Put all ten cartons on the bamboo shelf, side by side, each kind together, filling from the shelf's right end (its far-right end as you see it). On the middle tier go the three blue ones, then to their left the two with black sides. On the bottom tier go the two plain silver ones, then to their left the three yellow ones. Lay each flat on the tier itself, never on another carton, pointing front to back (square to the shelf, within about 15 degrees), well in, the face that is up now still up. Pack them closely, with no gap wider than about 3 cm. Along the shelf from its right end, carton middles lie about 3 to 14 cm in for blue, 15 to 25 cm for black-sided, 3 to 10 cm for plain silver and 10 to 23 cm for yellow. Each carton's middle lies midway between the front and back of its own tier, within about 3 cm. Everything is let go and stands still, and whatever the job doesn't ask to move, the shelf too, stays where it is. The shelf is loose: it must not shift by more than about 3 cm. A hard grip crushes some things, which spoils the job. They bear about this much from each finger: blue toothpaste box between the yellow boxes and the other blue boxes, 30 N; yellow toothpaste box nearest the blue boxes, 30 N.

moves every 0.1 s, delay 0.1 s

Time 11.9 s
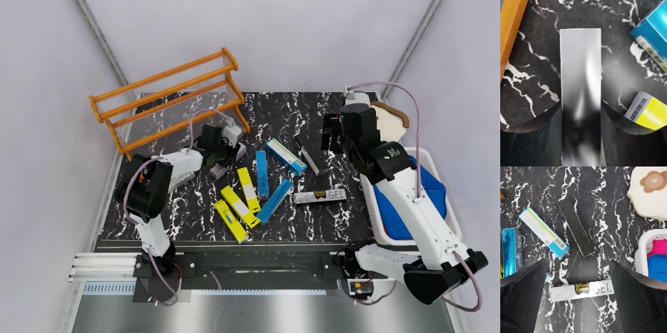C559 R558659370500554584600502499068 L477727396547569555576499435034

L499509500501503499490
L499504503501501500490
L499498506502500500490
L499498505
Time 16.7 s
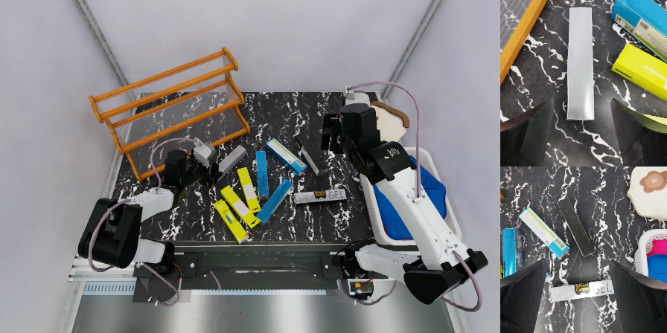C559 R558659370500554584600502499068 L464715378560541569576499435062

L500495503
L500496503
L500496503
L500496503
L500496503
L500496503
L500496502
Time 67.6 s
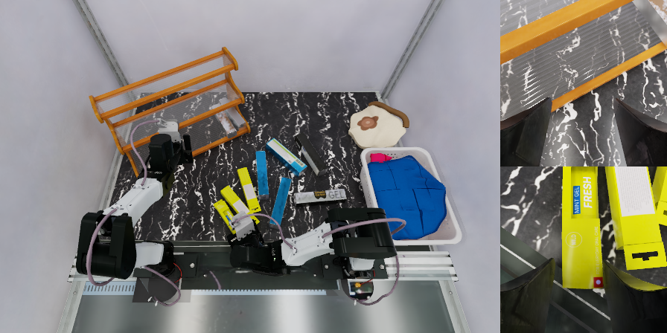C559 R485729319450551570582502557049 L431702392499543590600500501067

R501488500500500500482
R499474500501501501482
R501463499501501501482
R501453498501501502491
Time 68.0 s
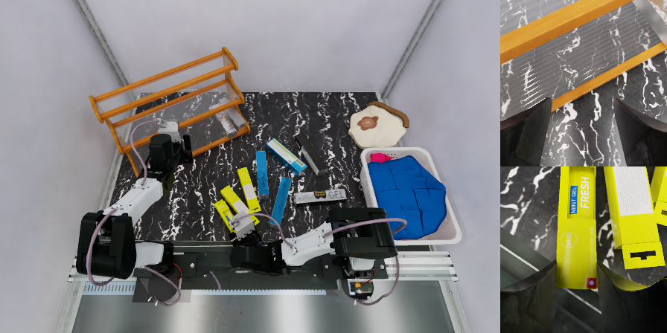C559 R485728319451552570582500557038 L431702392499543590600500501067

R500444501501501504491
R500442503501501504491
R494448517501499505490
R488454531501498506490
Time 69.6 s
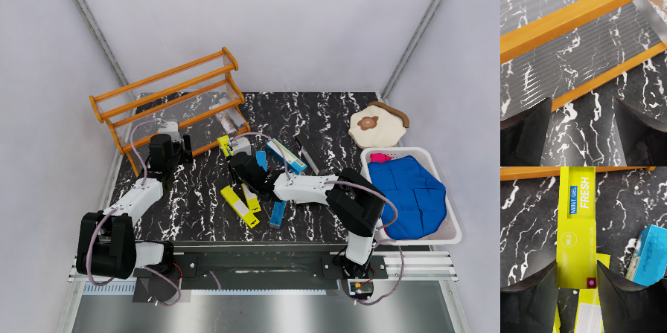C559 R482710376460549577589504544038 L431702392499543590600500501067

R496498500500496500490
R496496500501496501490
R496496500501497501490
R496496501501497501490
R496496501501497501490
R496495500501497501490
R496495500501497501490
R496495501501497501490
R496495501501497501490
R496495501501497501490
R496495500501497501490
R496495501501497501490
R496495500501497502490
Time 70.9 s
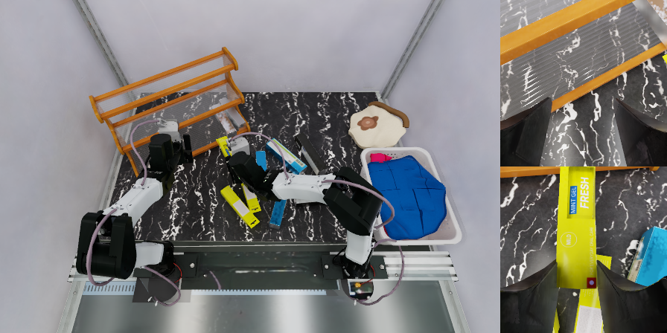C559 R482711376459550576589503546038 L431702392499543590600500501067

R489492512501496502490
R481489523502496502490
R473492542503496502490
R469493554503496502490
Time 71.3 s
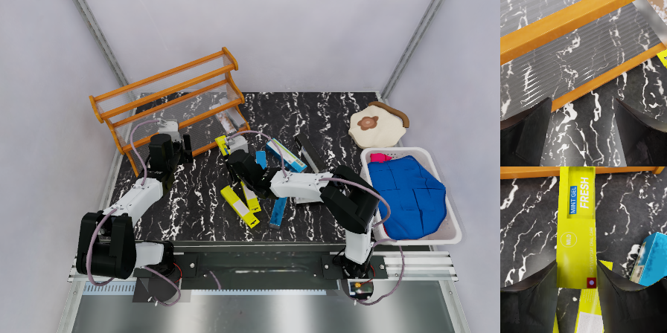C559 R480711380459550576589502546038 L431702392499543590600500501067

R469497558502495502490
R471499558501495501490
R471498555501494501490
R470497553501494501490
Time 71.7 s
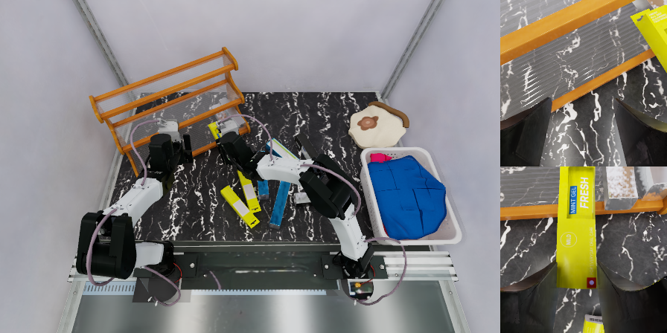C559 R472714399459549577589502546038 L431702392499543590600500501067

R472495549501494501490
R474496546501495501490
R480497537501495501490
R484498531500496501490
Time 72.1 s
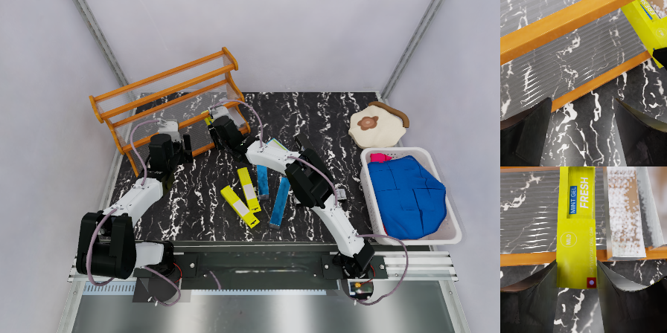C559 R463715415457547577588503548038 L431702392499543590600500501067

R490500523500496500490
R492500521500497501490
R495500515501497501490
R496500512501497502490
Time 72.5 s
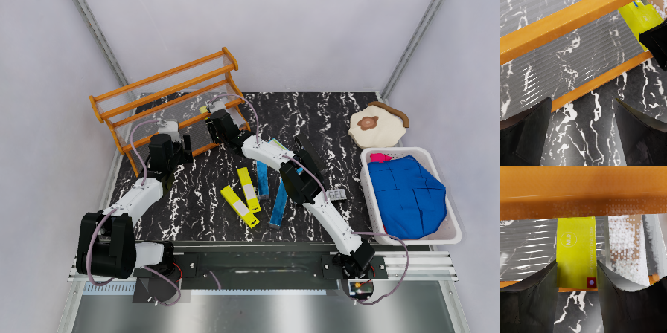C559 R461719423457548576588503548038 L431702392499543590600500501067

R499507504499497499490
R503517499496497497490
R505515499497499497490
R506514500497500497490
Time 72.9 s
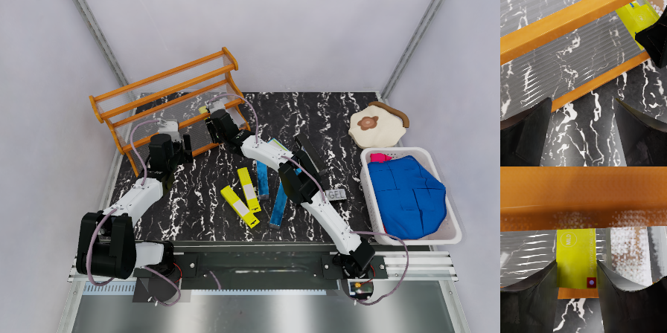C559 R460720424456548576587503549038 L431702392499543590600500501067

R506514500497501497490
R506514500497501497490
R507513500497500497490
R507513500497501497490
R506513500497501497490
R506513500497500497490
R506513500497500497490
R506513500497500497490
R506513500497500497490
R506513500497501497490
R506513500497500497490
R506513500498500497490
R506512500498500497490
R506513500498500497514
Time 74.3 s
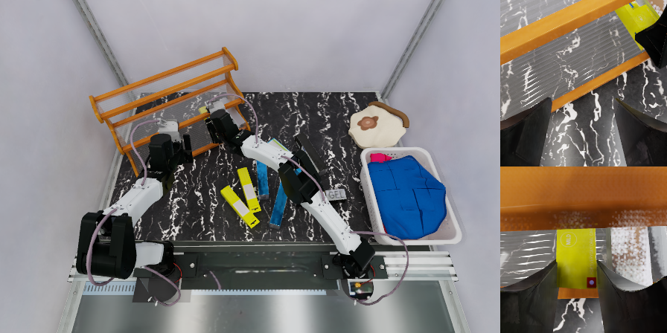C559 R460720424456548576587503549037 L431702392499543590600500501067

R506513500498500497507
R506513500498500497505
R506513500498501497500
R506511500498501498500
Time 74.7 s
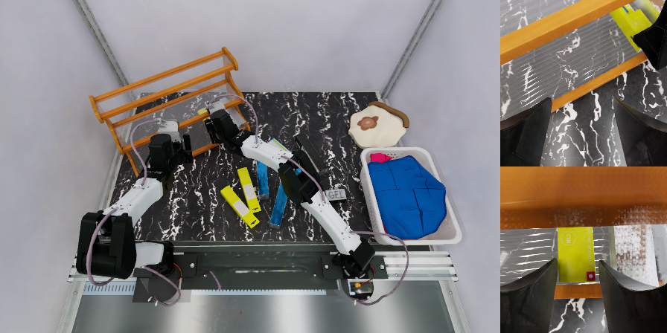C559 R460722424456549575587503549044 L431702392499543590600500501067

R504505499
R502499500
R500483500501499500500
R498468500
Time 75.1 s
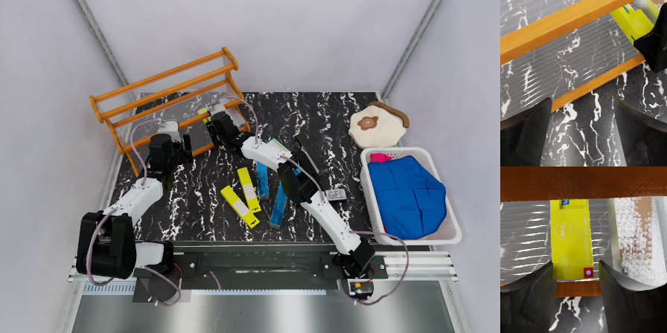C559 R461725424458552575588501548044 L431702392499543590600500501067

R498459498503499501500
R498450498504499503500
R499450488505499505500 L506503492500498499495
R499444479506499506500 L512506485500496499495
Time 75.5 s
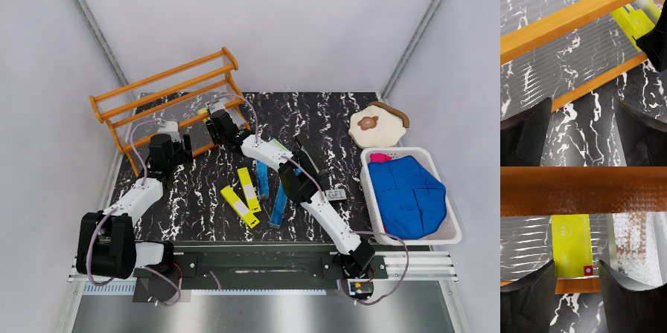C559 R462723423459554574588500548044 L431702392499543590600500501067

R512437471507503508500 L527508473501496499500
R523431469509507510500 L535510462502495499500
R537435466509512511500 L542512454502495500500
R547437469510516511500 L543512452502495500500
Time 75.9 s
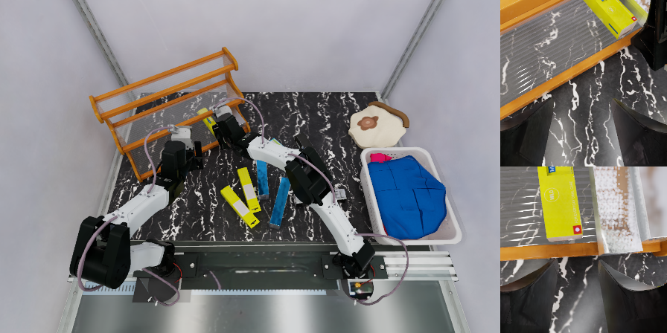C559 R472720415465557574589497545044 L444703385504542591600500496063

R556441471510519511511 L542515452501494501500
R563446472510521511511 L539520452500493502500
R568450470510522510521 L541515455502493501500
R569453467509522509514 L543510458503493500500
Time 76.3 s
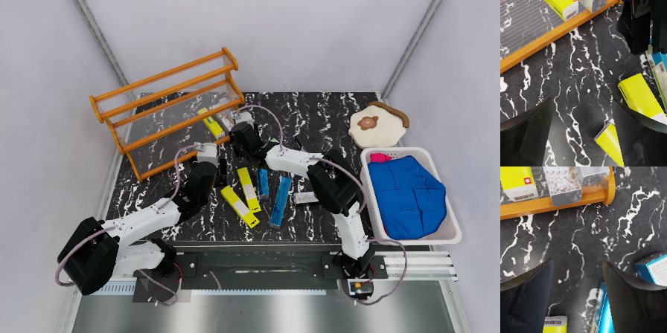C559 R492714402477556580595496530056 L466704370512539591599499487063

R573458465508522507510 L543511459503493501500
R576462463506522505500 L544507461505493501500
R578467460505522504500 L546504461506494501500
R579472458504522503500 L544506460506495502500
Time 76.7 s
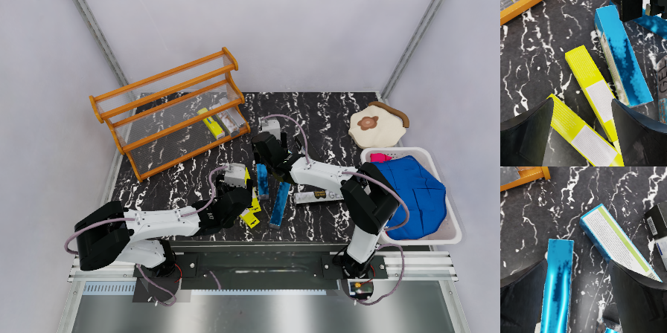C559 R514706390493552585599496511067 L488708355518537591598500481063

R580476456503522502500 L544503461506496503500
R580480455503522501500 L544500462507497502500
R581482455502522500500 L538502469507497502500
R581484454501521499500 L531506474507497502500
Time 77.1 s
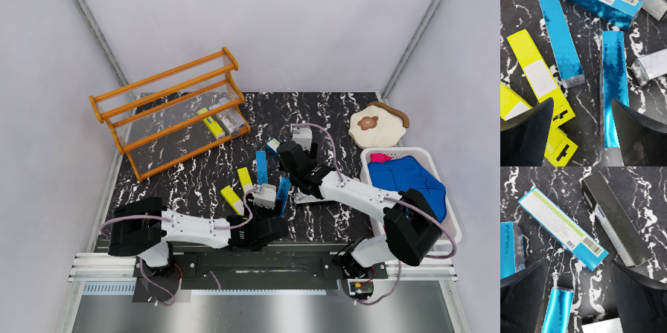C559 R538700377510550586600496491067 L510709340524535591597499474063

R581486453501521498500 L515512487506496502500
R580488452500520498500 L503515496505495502500
R577490452499519498500 L493511502503496502500
R574491453499518498500 L493505503502497501500
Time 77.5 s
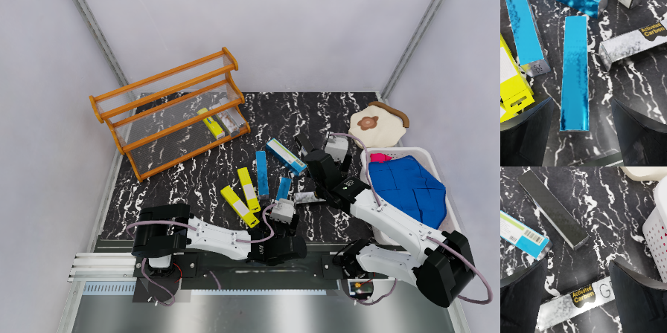C559 R561694365526548584596496472067 L520713333527534590596500471063

R562494460498514499500 L492501504502497500500
R550498465498510500500 L491501504502497501500
R536500474498507500500 L490501503502497502500
R524502481498504500500 L489502503502497502500
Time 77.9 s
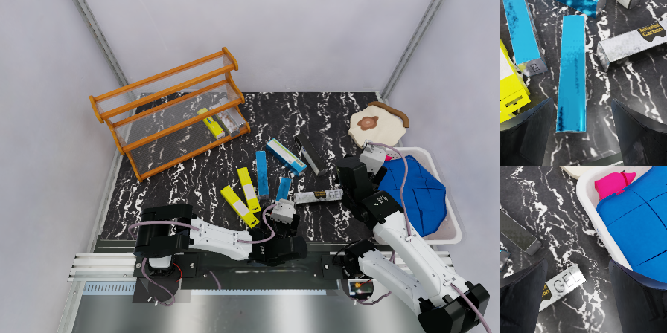C559 R581689354541546579589499454067 L521713333527533590596498472063

R511498492501501501500 L489502503502497503500
R502494500503500501500 L489502503502497503500
R497495502503499501500 L489502503502497503500
R496496502503498502500 L489502503502497503500
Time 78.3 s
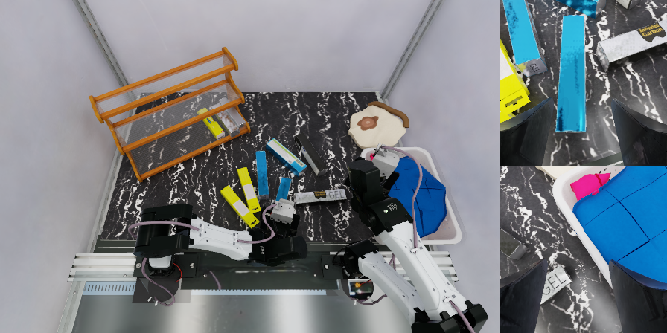C559 R586687351545545577587500450067 L521713333527533590596498472063

R497496502503499502500 L489502504502497503500
R497496502503499502500 L489502503502497503500
R496496502503498502500 L489502503502498503500
R496495502503498502500 L490501503502498503500
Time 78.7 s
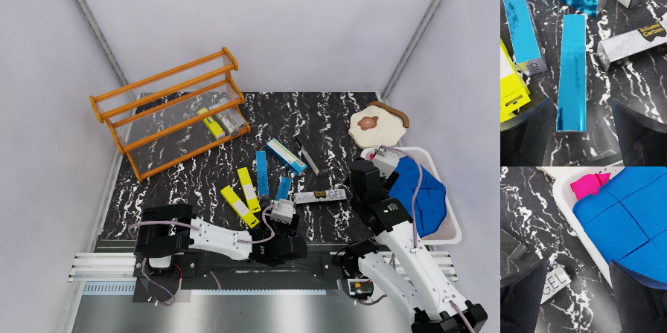C559 R586687351545545577587499450067 L520713333527533590596498472063

R496496502503498502500 L490501503503498503500
R496495502503498502500 L490501503503498503500
R496496502503498502500 L490501503503498503500
R496496502503498502500 L490501504503498503500
R496496502503498502500 L490501504502498503500
R496496502503498502500 L491501503502498503500
R496496502503498502500 L493499503502498502500
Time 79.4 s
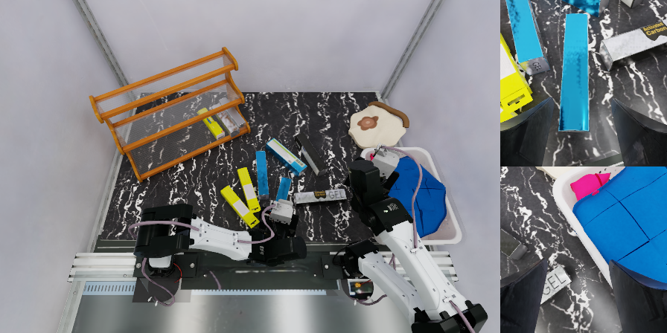C559 R586687351545545577587500450067 L520714333527533591596499472063

R496496502503498502500 L493499503502498502500
R497496502503499501500 L493499503502498502500
R498498501 L493500503502498502500
R498499501 L493500503502498502500
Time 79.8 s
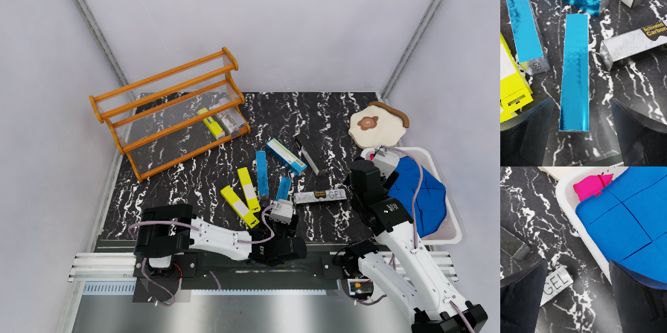C559 R586687352544545578587501451067 L520714333526533591596499473063

L493500502502498502500
L493500502502499502500
L493500502
L493500502
L494499502
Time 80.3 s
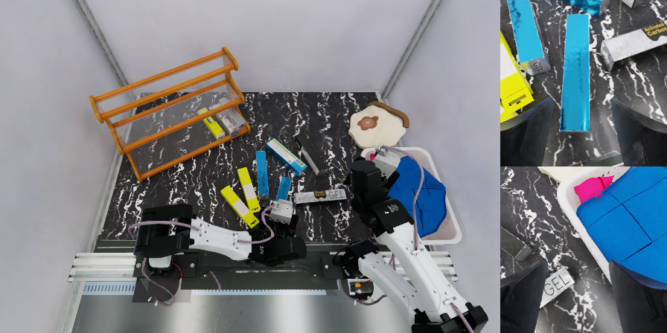C559 R586686352543544579587502451067 L519714333526533591596499473063

L494499502
L494499502
L494499502
L494499502
